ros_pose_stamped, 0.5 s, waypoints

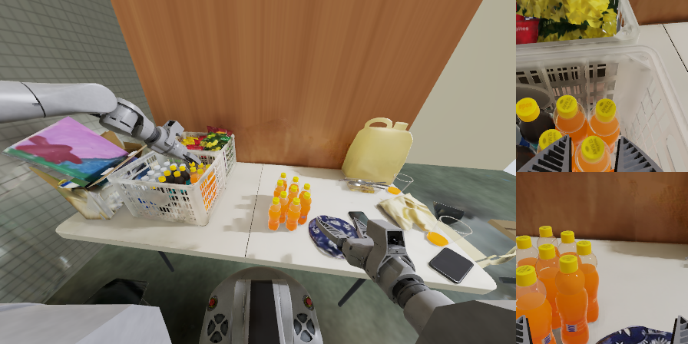R 212 -252 184, 93 2 -37, 1 -100 -1, 119. L 519 326 246, 61 -21 -77, -32 -95 1, 39. Base. Camera -117 23 600, 84 -1 -55, -1 -100 1
right_pose: {position: {x: 0.2125, y: -0.2520, z: 0.1841}, orientation: {x: -0.827, y: -0.003, z: -0.562, w: 0.008}}
right_gripper: {position: 0.1190}
left_pose: {position: {x: 0.5186, y: 0.3259, z: 0.2462}, orientation: {x: 0.928, y: -0.149, z: 0.338, w: 0.058}}
left_gripper: {position: 0.0394}
base: {forward: 0.0000, left: 0.0000, turn_left: 0.000}

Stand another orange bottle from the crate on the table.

right_pose: {position: {x: 0.2125, y: -0.2520, z: 0.1840}, orientation: {x: -0.827, y: -0.003, z: -0.562, w: 0.008}}
left_pose: {position: {x: 0.5178, y: 0.3295, z: 0.2303}, orientation: {x: 0.929, y: -0.150, z: 0.333, w: 0.054}}
left_gripper: {position: 0.0408}
